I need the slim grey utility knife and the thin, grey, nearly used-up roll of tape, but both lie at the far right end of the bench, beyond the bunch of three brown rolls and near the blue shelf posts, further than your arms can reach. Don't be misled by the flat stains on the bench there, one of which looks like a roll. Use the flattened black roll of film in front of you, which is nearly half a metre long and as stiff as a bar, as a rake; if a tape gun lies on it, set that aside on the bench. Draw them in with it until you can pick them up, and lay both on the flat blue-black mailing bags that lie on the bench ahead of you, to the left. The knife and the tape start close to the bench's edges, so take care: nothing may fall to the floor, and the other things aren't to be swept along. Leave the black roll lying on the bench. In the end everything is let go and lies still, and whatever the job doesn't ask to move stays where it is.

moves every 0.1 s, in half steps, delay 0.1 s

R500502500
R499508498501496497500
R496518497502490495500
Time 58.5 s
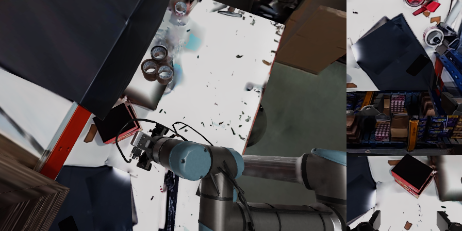C576 R471666262456588519541501591088 L423667152456588518460499408087

R494532496503484492500
R491546496503478487500
R491560496504472485500
R490574494504464480500
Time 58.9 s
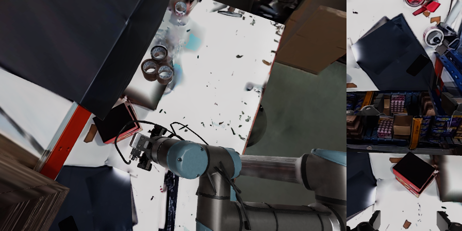C576 R471669261458589518536499593088 L423667152456588518460499408087

R492586493504458478500
R493598490504452476500
R495608489504446476500
R498616487501440475500
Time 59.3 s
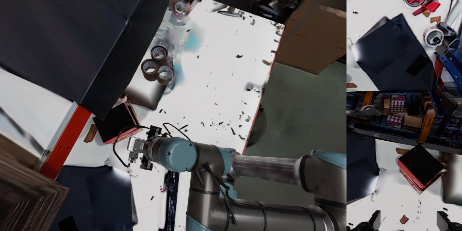C576 R470679260463592513519494598088 L423667152456588518460499408087

R503624487499436476500
R506630486497432477500
R512634483495428478500
R517638480492426479500
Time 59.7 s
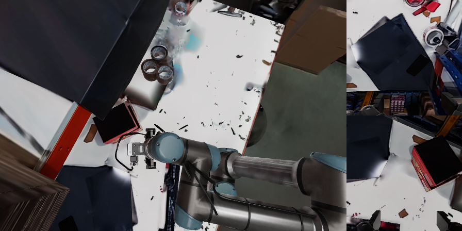C576 R470693259471596504493493600088 L423667152456588518460499408087

R523640479490424480500
R529640477487422484500
R532638475485422488500
R538636472482420491500
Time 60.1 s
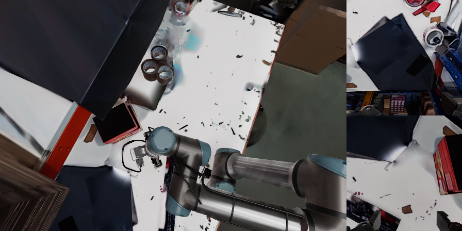C576 R472708257479598494466498594088 L423667152456588518460499408087

R543634470479422495500
R546628466477422498500
R549624464476424501500
R553616462473428505500
